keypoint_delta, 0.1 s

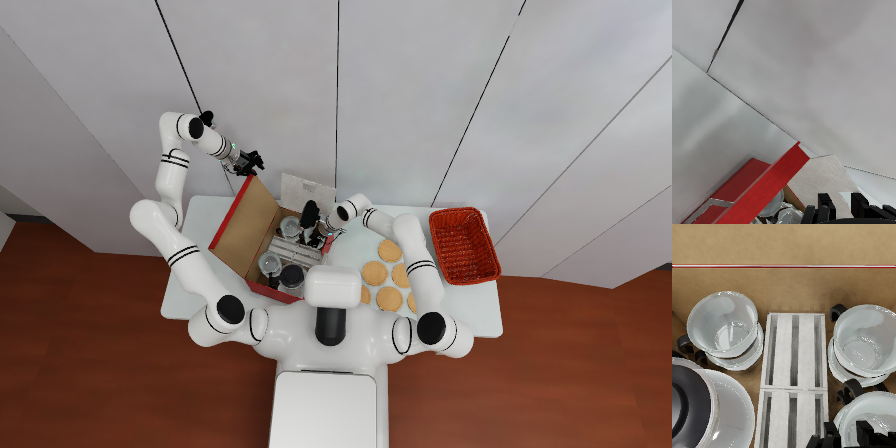R -81 1255 579, -40 91 11, 25 -1 97, 21. L -234 964 681, 32 90 29, 78 -42 47, 22. Camera 1355, 1 89 46, 100 -1 0

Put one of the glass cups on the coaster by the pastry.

R500503499501500504499501496 L500500500500500500500500500
